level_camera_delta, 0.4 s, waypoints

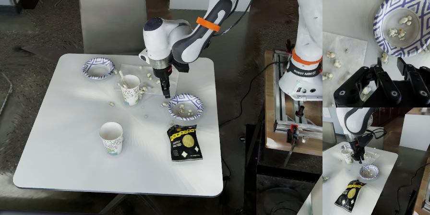R 21 1023 1034, 14 99 3, 6 2 -100, 38. Camera 1105, 0 73 68, 100 0 0

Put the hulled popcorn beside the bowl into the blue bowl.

R477518500498498495501
